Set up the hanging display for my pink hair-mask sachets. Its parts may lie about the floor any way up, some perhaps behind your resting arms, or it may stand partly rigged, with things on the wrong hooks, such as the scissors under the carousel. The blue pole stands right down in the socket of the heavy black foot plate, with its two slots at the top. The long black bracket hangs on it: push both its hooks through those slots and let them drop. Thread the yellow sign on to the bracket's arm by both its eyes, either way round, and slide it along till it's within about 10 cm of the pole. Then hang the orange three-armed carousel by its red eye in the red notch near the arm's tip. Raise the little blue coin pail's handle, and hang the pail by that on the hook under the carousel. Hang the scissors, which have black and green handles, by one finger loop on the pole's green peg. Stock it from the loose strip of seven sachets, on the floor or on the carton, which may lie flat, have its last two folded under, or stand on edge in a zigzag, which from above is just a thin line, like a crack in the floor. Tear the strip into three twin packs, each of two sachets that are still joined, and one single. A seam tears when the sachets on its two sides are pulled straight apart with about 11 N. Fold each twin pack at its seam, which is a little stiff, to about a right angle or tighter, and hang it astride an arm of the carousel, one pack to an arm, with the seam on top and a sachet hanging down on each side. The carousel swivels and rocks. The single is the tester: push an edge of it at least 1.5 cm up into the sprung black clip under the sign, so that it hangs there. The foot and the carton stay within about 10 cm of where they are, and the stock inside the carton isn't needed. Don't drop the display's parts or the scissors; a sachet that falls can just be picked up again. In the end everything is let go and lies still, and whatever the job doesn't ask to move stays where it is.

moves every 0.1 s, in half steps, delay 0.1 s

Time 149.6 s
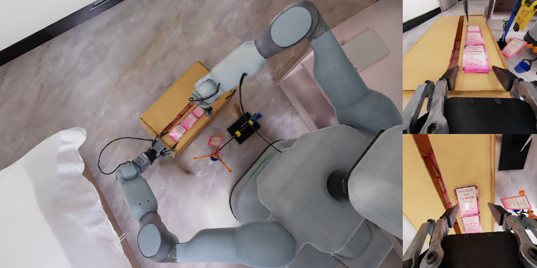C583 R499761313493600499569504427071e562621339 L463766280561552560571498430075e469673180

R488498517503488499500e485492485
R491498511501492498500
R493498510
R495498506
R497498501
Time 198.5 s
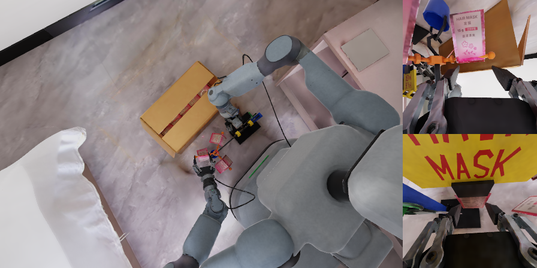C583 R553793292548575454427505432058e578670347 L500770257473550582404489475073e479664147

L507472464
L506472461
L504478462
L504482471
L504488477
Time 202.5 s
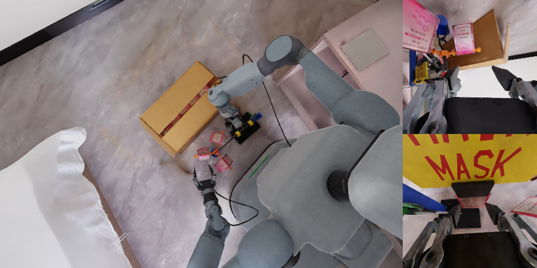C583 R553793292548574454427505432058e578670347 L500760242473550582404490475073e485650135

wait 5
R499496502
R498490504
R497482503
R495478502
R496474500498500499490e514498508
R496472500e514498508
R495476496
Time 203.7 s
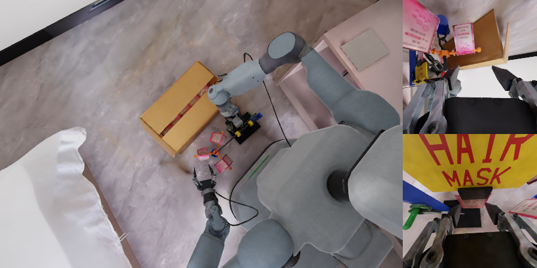C583 R553788293549574454427505431058e580668348 L500760242473550582404490475073e485650135

R498478495
R495480498
R494482499498500499490
R496488500
R496494500
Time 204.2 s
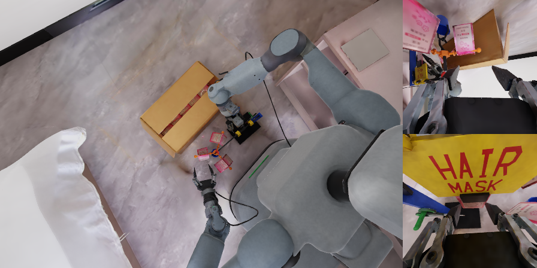C583 R554785292549573453427505432058e581667349 L500760242473550582404490475073e485650135

R496500500
R496504500
R496504500
R496502498
R496500498
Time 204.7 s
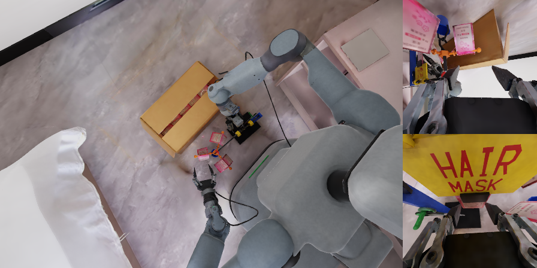C583 R553785292549573453427505432058e581667349 L500760242473550582404490475073e485650135

R496500498
R496500498
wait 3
R498494499
R498488499
R498486499
R500488500
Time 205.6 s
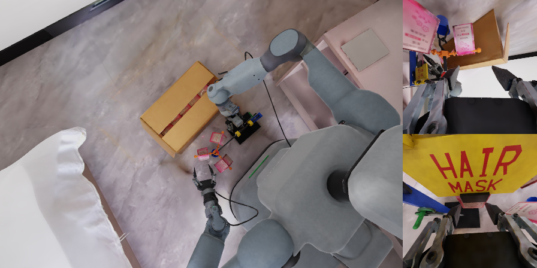C583 R553784292549573453427505431058e580667349 L500760242473550582404490475073e485650135

R500492500
R500494500
R499500502
R499506502
R499512502
R501510498
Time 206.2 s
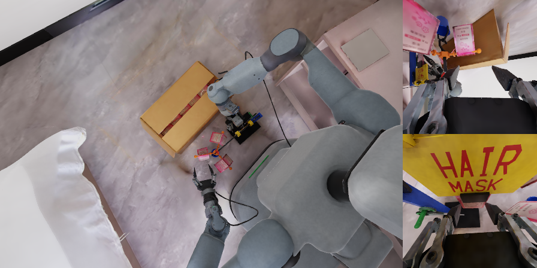C583 R553784292549573453427505432058e581667349 L500760242473550582404490475073e485650135

R501504498
hold
hold
hold
R500502500500500500514
R500500500500500500513
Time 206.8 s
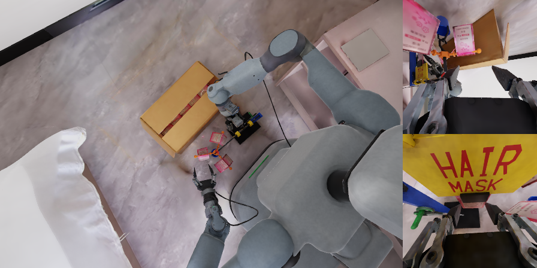C583 R553785292549573453427505432059e580667349 L500760242473550582404490475073e485650135

R500500500500500500512
hold
hold
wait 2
R493490510
R485478519
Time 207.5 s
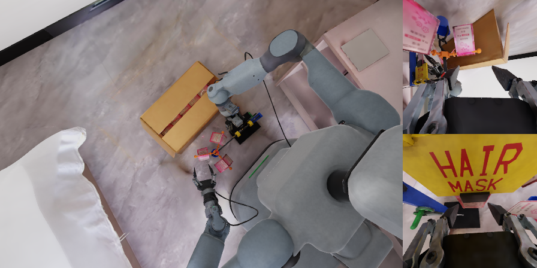C583 R553785292549573453427505431070e580667349 L500760242473550582404490475073e485650135

R472468529
R465462535
R476476524
R489492510
hold
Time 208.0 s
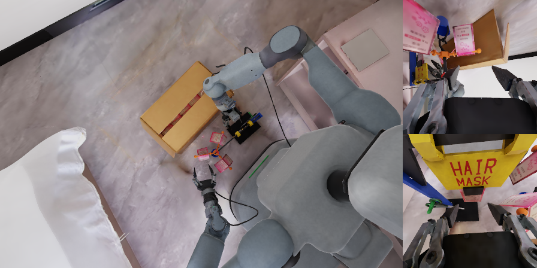C583 R548779297549573453427505432070e579663350 L500760242473550582404490475073e485650135

hold
R510464516513498506460
R524430530524498511460
R526406536526496516460
R530406531527494514460e550386529
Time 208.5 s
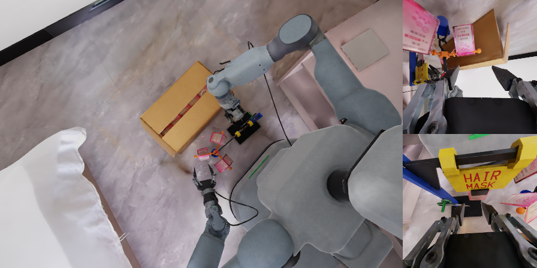C583 R550773301547579460427509432042e584656353 L500760242473550582404490475073e485650135

R532410526527494514470e544384520
R537412525528494515484
R544420513528496515500
R549426498529494513500
R549452489522494510500e523430493
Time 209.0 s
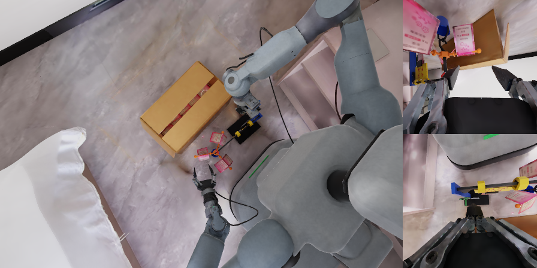C583 R557751308536592483427516433000e597631359 L500760242473550582404490475073e485650135

R539478487514496508500e508448493
R534492493511498505500
R523494493507498503500
R516502494
R511508496
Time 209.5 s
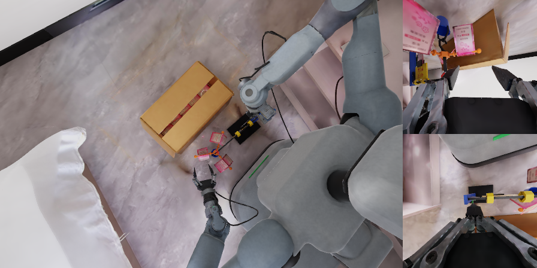C583 R566745306530595497428521434000e600621358 L500760242473550582404490475073e485650135

R511512496e490496498
R511512494502500501500e490496498
R512510497
R509508495
R506504496
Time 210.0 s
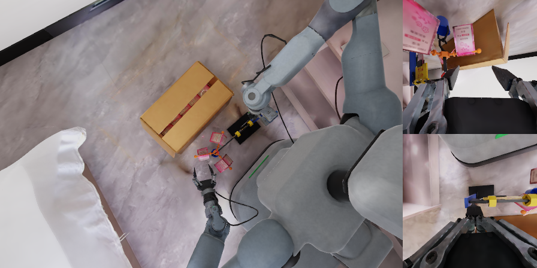C583 R568747305529596498428521434000e599621357 L500760242473550582404490475073e485650135

R503502497
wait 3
R503506499
R503512497
R503510497
R502508501
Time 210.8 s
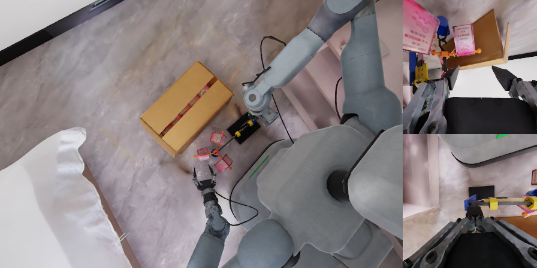C583 R569748304529596498428521434000e599622358 L500760242473550582404490475073e485650135

R501510503
R501510503
R501508503
R498510504
R500512504
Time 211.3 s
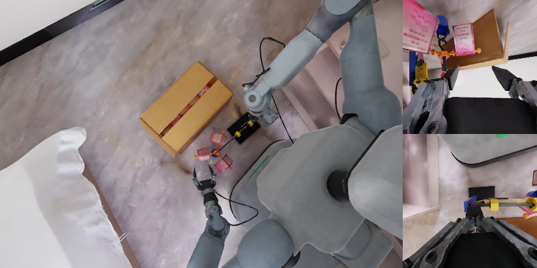C583 R570750304530596498428521434000e598623358 L500760242473550582404490475073e485650135

R500510504
R500510504
R500510504
R500510504
R500508504
R500508504
R500510504
R500510504
R500508504
R500508504
R500508504
R500510504
R500510504
R500508504
R500508504
R497494503
R496478500498502499500
R491452496496502498500
R485434493494502499500
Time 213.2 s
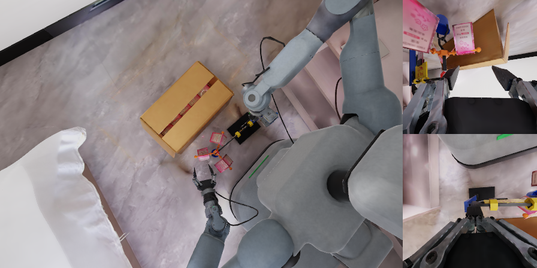C583 R570748304531595497428521434000e599622358 L500760242473550582404490475073e485650135

R486456498
R490484502e502484496
R499496502e495490496
hold
hold
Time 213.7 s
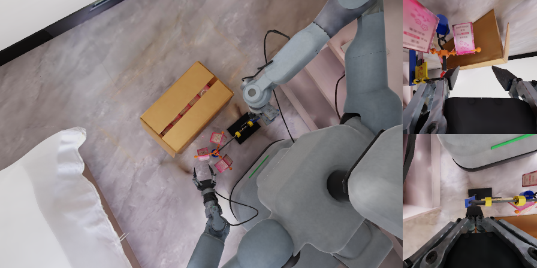C583 R568741303531595495427520434000e601618357 L500760242473550582404490475073e485650135

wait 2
R472500514493500497540
R446500526486502492540
R427504542486506492540
R449504530491504496540
R450514528491504496540e465504491
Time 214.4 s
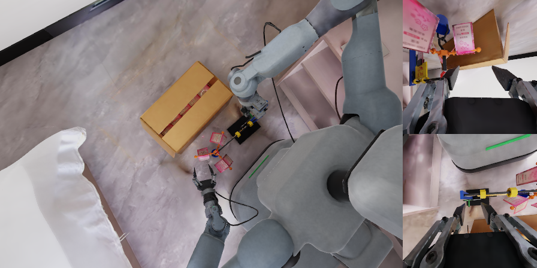C583 R560741306535593486428517432039e598619357 L500760242473550582404490475073e485650135

R445520526486504492529e447510487
R437526538488506492514
R441534535488504492500
R444540527488504492500
R451540522490504493500
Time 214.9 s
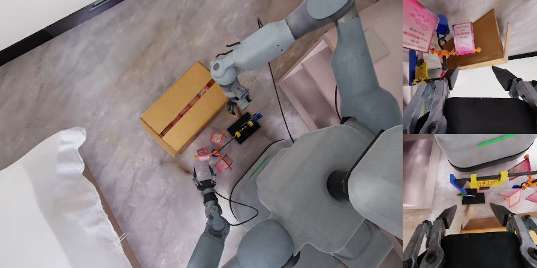C583 R546746313541587474428513432079e586624354 L500760242473550582404490475073e485650135

R470526517495504498500
R475522513495504498500
R475520511493502497500e470522489
R475522511495502496500e469522486
R481518513
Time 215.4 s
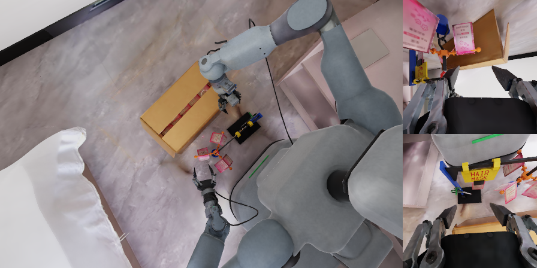C583 R538752315543584467427511432079e578632352 L500760242473550582404490475073e485650135

R485516509497502497500
R489512506
R488512508498500499500
R489510506496500498500
R489512506
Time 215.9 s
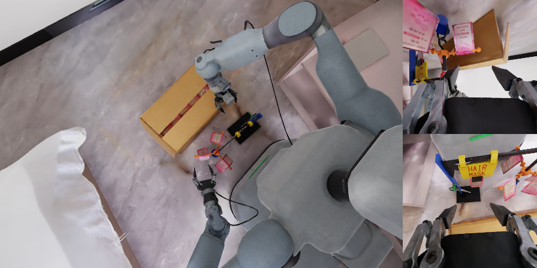C583 R535755317544582465427511432079e574635350 L500760242473550582404490475073e485650135

R490510507
R495506502
Re504510502
hold
hold
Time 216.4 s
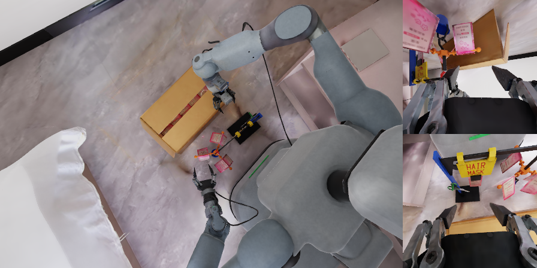C583 R534756317545582464427510432079e573638349 L500760242473550582404490475073e485650135

R502502505
R502502505
hold
hold
hold
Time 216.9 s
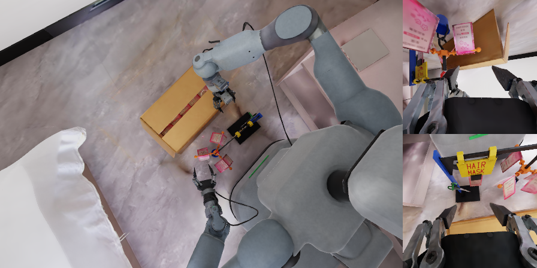C583 R534757318545582464427510432079e573638350 L500760242473550582404490475073e485650135

hold
hold
hold
hold
hold
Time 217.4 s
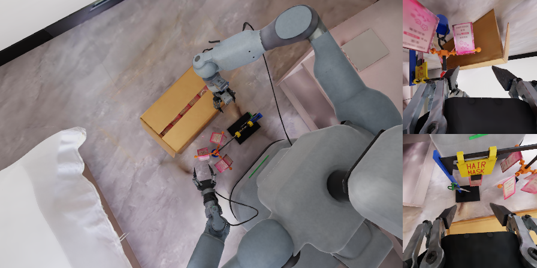C583 R534757318545582464427510432079e573639350 L500760242473550582404490475073e485650135

hold
hold
hold
hold
hold
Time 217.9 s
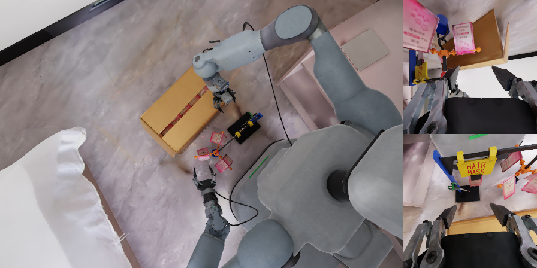C583 R534757318545582464427510432079e573639350 L500760242473550582404490475073e485650135

done
